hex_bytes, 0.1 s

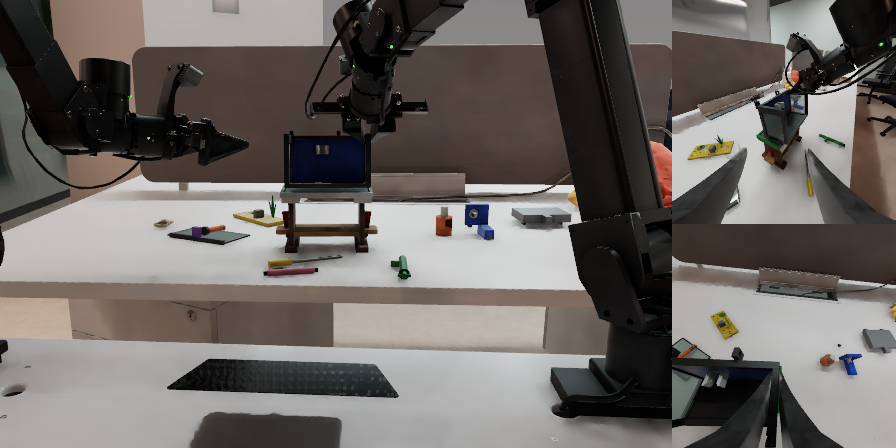R 48 86 956, -1 61 80, 100 0 1, 8. L -154 85 876, 85 12 51, 51 1 -86, 67. Camera 264, 0 23 97, 100 0 0

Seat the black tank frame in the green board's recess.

7E980A8157F880B803FFF800800800800800800378
